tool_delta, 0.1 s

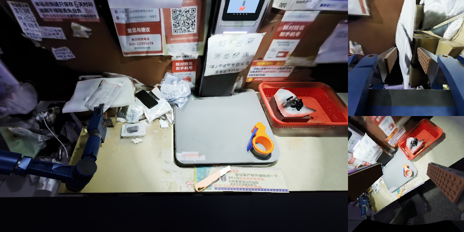R 507 221 230, 0 82 57, 78 36 -51, 75. L -333 611 497, -16 26 95, 5 96 -26, 41. Base. Head 0 53. Camera 760, 0 80 60, 100 0 0

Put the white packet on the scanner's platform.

R500500500500500500500 L500500502500500500501 B500500500
